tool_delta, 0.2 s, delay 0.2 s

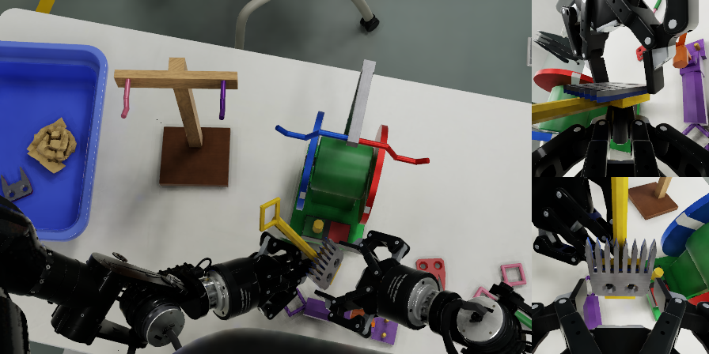R 97 907 201, -64 66 40, 47 -8 88, 77. L 67 912 213, 82 44 36, -5 69 -73, 17. Camera 1034, 0 93 36, 100 0 0

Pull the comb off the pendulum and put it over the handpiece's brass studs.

R498501499500500500459 L500500500500500500483
